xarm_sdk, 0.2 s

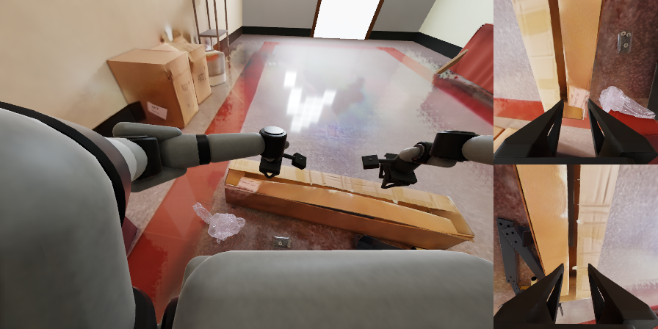R 448 -424 256, 14 -5 -99, 96 -24 15, 39. L 493 -28 258, 16 -4 -99, -96 24 -16, 39. Base. Camera 63 60 732, 70 -1 -71, 0 -100 0
right.set_servo_cartesian([447.5, -424.3, 255.5, 171.3, 0.5, 75.7])
right.set_gripper_position(371)
left.set_servo_cartesian([493.1, -28.5, 257.5, -170.7, -0.2, -104.3])
left.set_gripper_position(371)
base.move(0.0, 0.0, 0.0)

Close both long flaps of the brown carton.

right.set_servo_cartesian([446.2, -422.9, 254.8, 171.5, 0.4, 75.6])
right.set_gripper_position(382)
left.set_servo_cartesian([491.1, -28.0, 257.0, -171.0, -0.1, -104.2])
left.set_gripper_position(377)
